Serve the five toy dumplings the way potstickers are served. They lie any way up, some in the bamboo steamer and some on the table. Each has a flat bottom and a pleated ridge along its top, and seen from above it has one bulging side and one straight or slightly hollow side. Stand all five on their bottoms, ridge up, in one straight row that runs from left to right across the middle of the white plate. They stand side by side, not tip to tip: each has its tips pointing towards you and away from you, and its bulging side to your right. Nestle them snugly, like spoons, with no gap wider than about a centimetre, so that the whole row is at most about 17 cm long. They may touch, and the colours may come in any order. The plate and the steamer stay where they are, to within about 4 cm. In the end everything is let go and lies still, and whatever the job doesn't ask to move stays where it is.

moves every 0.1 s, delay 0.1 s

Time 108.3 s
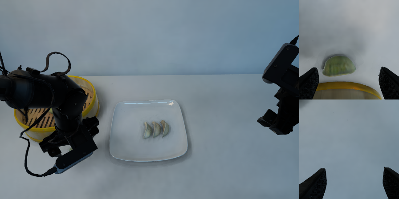C544 R571584326502584555565457563070 L449615320479598503425486435075

L502497511500499491500
L502497511500499492500
L501496510501499493500
L499497510501498495500
L498498507501498497500
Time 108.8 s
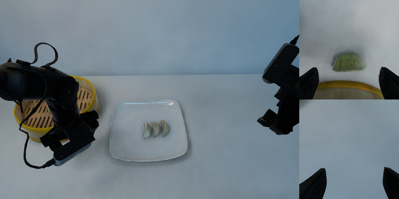C544 R571584326502584555565457563070 L450614324489599502424494435075

L498499505
L499500502
L499500502
L499500502
L499500502
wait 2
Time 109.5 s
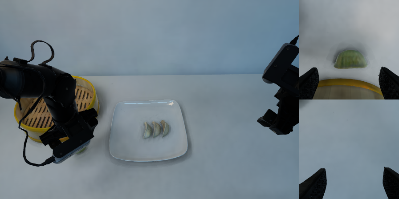C544 R571584326502584555565457563070 L450613325491600503425495434075

hold
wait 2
L498507505503498501500
L497513510507495502500
L496518508506496502500
L495520502503497503500
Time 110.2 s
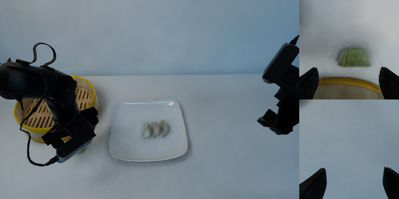C544 R571584326502584555565457563070 L449615328491599507428498431075

L496518497
L497514496
L497512496
L497511496498501502500
L496511495
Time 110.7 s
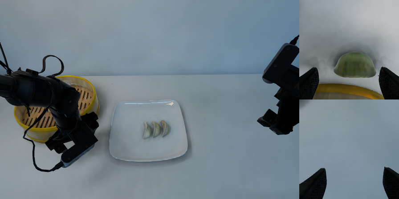C544 R571584326502584555565457563070 L448621328490599508429498429075

L495510495
L495509496
L496507496
L497505496
L497503496
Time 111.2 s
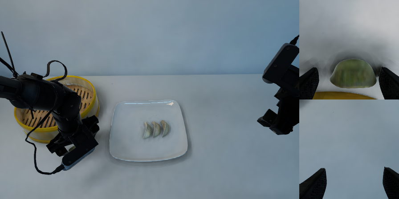C544 R571584326502584555565457563070 L448624328489599507429497430075

L497502496
L497502496
L497502496
L498501497499500501492
L498501498499500501492
L499501499499500500485
